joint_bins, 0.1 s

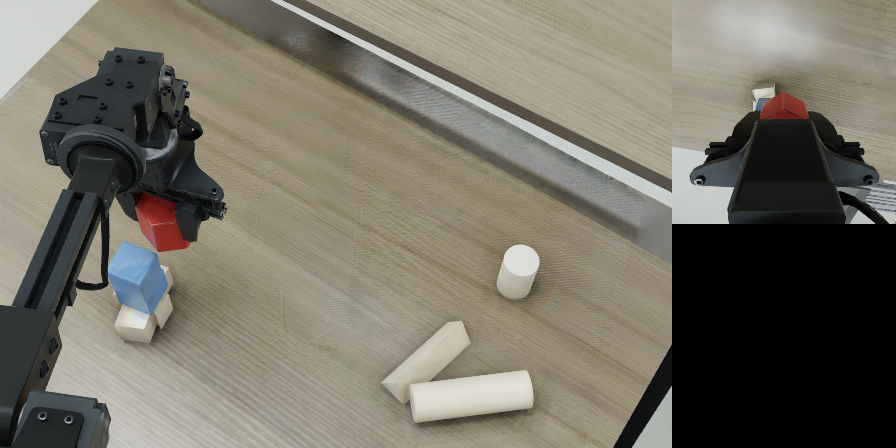R joints 27 7 7 1 77 14, 283 149 138, -2 -1 -100, 23 -97 0, 40. Camera 31 -188 844, 39 28 -88, 58 -81 0

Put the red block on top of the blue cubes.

133 124 136 128 126 134 129
